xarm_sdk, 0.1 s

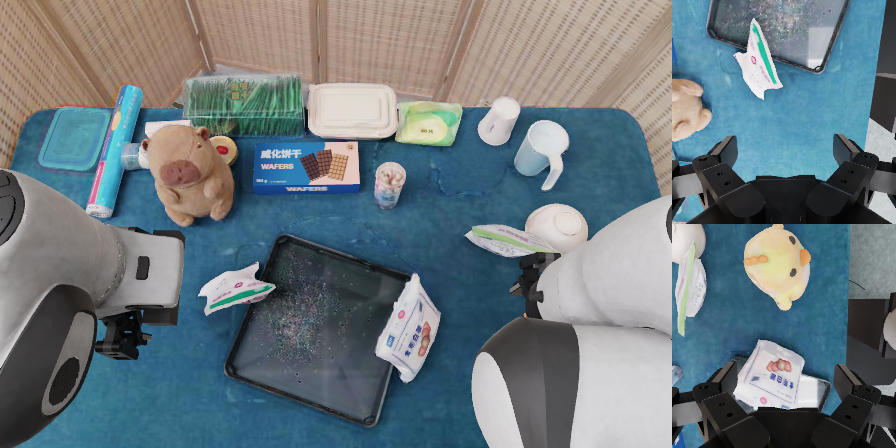R 329 -251 299, 0 -2 -100, -100 1 0, 85. L 342 220 292, 5 5 -100, -100 -6 -5, 85. Camera 233 -22 874, 36 1 -93, 5 -100 1
right.set_servo_cartesian([329.2, -250.6, 299.4, 179.8, -1.1, -90.4])
right.set_gripper_position(849)
left.set_servo_cartesian([342.5, 220.2, 291.6, -177.0, 2.6, -86.7])
left.set_gripper_position(849)

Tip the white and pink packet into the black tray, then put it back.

left.set_servo_cartesian([344.8, 178.2, 260.0, -173.3, 5.1, -82.3])
